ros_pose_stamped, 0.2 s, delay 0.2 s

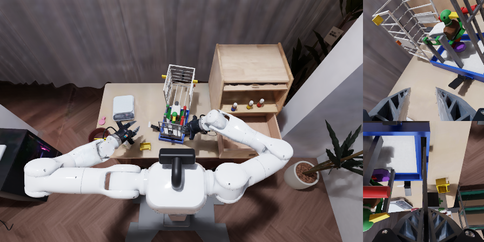R 356 -16 187, 13 70 -71, -98 19 1, 5. L 380 248 194, 76 -51 -40, -64 -48 -61, 28. Camera -173 -10 1274, 48 -1 -88, 1 -100 1
right_pose: {position: {x: 0.3556, y: -0.0164, z: 0.1874}, orientation: {x: -0.589, y: 0.712, z: 0.246, w: 0.293}}
right_gripper: {position: 0.0048}
left_pose: {position: {x: 0.3796, y: 0.2476, z: 0.1943}, orientation: {x: -0.663, y: 0.510, z: -0.547, w: 0.037}}
left_gripper: {position: 0.0283}

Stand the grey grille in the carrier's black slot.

right_pose: {position: {x: 0.3543, y: -0.0159, z: 0.1881}, orientation: {x: -0.590, y: 0.710, z: 0.249, w: 0.294}}
right_gripper: {position: 0.0000}
left_pose: {position: {x: 0.3767, y: 0.2702, z: 0.2019}, orientation: {x: -0.687, y: 0.528, z: -0.496, w: 0.063}}
left_gripper: {position: 0.0290}
